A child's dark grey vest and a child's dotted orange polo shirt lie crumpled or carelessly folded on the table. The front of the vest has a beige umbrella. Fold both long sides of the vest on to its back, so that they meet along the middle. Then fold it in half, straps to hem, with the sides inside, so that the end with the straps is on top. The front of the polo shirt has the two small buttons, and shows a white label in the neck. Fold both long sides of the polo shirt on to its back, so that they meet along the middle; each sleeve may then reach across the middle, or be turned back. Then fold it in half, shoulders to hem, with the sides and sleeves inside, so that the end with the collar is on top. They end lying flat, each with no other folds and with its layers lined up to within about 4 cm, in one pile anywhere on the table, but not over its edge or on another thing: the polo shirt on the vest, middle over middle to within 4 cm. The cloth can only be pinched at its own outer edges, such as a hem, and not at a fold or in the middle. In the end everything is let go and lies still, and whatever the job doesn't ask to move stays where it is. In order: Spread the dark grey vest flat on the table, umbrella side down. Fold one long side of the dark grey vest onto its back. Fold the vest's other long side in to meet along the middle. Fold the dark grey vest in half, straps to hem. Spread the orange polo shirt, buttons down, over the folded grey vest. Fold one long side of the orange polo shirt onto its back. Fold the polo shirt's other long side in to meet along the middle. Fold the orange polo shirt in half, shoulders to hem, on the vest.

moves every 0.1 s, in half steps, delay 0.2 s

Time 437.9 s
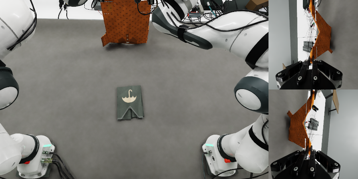C568 R520643434486568572492427568011e603603294 L466643431503578562506562421012e397600290

R506534422474504505490 L493532415487502499490
R503544419474504505490 L495540412485502500490
R500544425474504505490 L497540417485502500490
R501550418474504505490 L498544409485502500490
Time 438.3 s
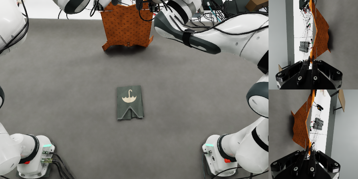C568 R523647424488575565492434575011e606599289 L466647421504582557507557418012e394596284

R501550414474504505490 L500546405483502500490
R500548416476504505490 L499544407484502498490
R501550412474504505490 L499546402481502499490
R501550408474504507490 L498548398482500497490
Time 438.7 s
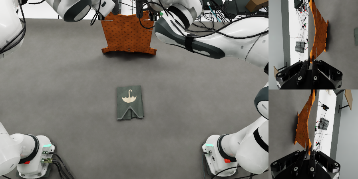C568 R523655414489581558491441580011e609597285 L466655411504585552506552415012e391594280

R501546414476506505490 L501544403482500497490
R501546412476506505490 L502546399480500496490
R501548408474506505490 L502548395480502496490
R501544414476506505490 L501544401480502496490
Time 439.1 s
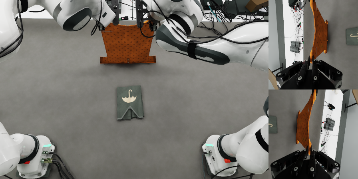C568 R524662403489586550490449585011e612595282 L467662400504589546507546411012e388592276

R499544411474506505490 L502544399480502496490
R500546409474506505490 L501546397480500496490
R498540415476506505490 L501540403482500497490
R499542413476506505490 L502542399480500496490
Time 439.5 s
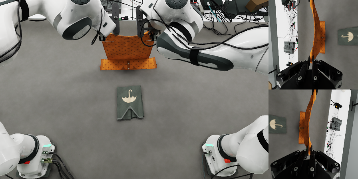C568 R525670392490590542490458590011e614593278 L468670389505592539507539408012e386591273

R498542409476506505490 L503544398480502496490
R499538413477506504490 L502540404482502497490
R499540411477506504490 L501540401482500497490
R498540409475506503490 L502542399480500496490
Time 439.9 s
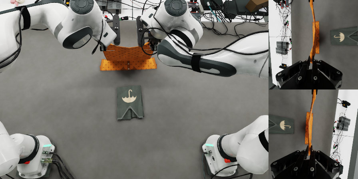C568 R526678381490594533490466593011e616592276 L468677378505595532507531405012e384590270

R498536415477508504490 L502536406482500497490
R496538414479508504490 L501540403482500497490
R497540412479508504490 L501542401484500496490
R495538418481508505490 L503538408486500497490
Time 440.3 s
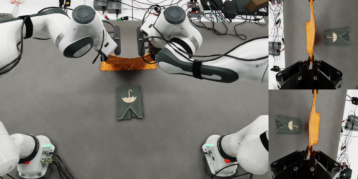C568 R527685370492596525489474596011e618591273 L469685367505597524507524403012e383589268

R495542418485506505490 L503542408489502495490
R495544418489506506490 L507544410493502495490
R492540425493508508490 L507542419496500494490
R490542425494508509490 L506546416499500493490
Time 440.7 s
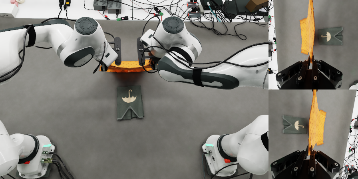C568 R529693359493598519489481597011e619590271 L469692356505598519507518402012e382589266

R490544425494508509490 L506548416499500493490
R491538432497508507490 L503542424
R492540430497508507490 L502542421
R491542427497508507490 L502542421
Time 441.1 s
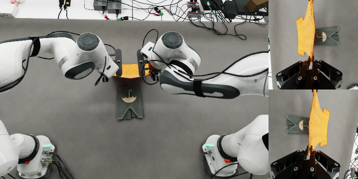C568 R529702348493598517489482598011e620590269 L471702345506598517507517402012e381589264

R491540432498506506490 L503540424
R490542429498506506490 L502542421499502497490
R491542427496506505490 L503544419
R490542425496506505490 L505546418499502497490
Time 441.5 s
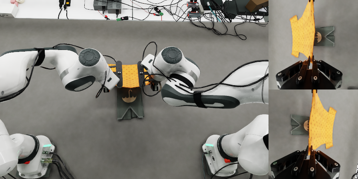C568 R529710337492599515490484598011e621589267 L472710334506599516508515401012e381588263

R490526444496508505490 L504532437
R490530446496508505490 L504536441497502497490
R488536445493508506490 L504542441496502498490
R486544440493508506490 L507552436494502498490
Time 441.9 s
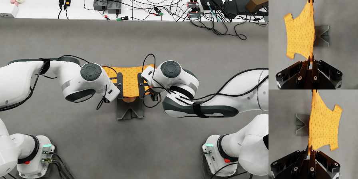C568 R530718327493599513489486598011e620589266 L472717324507599514507514401012e382588262

R484554433490508504490 L512564429491500496490
R483562430487508505490 L515574426489500495490
R477562439485508505490 L516572433486500497490
R477566441483510504490 L518574434486500497490
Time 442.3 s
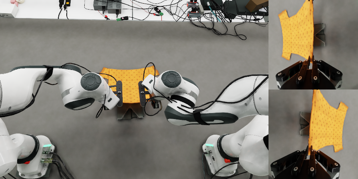C568 R532725318493599511489489599011e619590266 L472724315507599512507511401012e384589262

R475570440481510503490 L519574432484500498490
R473560450483508504490 L519562443486500497490
R473562455486506503490 L517564447488500497490
R472562463490504504490 L516562455491502496490
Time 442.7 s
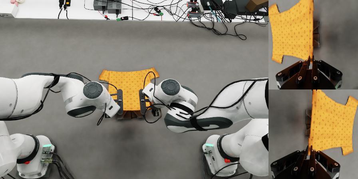C568 R533735309493600504491495599011e615591267 L473734306507600505508505400012e389590265

R472556467490504503490 L514558460491502496490
R472552473492504503490 L512554464493500497490
R472546478494504504490 L512548470494500498490
R472540484496506505490 L512542475
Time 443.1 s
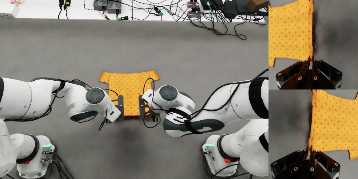C568 R533742304494600501491498600011e610592270 L473742301507600502507502400012e395592267

R474536485496506505490 L513534479
R475530488496506505490 L512530481
R474524489496508505490 L510522485
R474522489497508503490 L512522486
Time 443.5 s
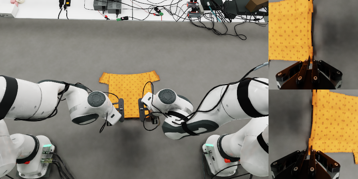C568 R532747302493600501489498599011e606594272 L474747299507600501507500400012e399594269

R474522489497508503490 L512522487
R474524489497508503490e474514522 L510524487
R473520491497508503490e476514523 L509520489
R476516497497508503490 L508516490
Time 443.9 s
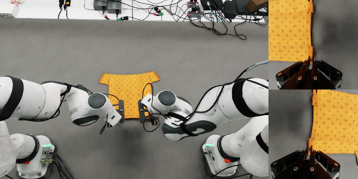C568 R532749301493600500489499599011e604595272 L474749298508600501508500400012e401595270

R478512502497508503490 L509512495
R478508506498508504490 L508508497
R476506505498508504490 L510506497
R477506504498508504490 L510506497
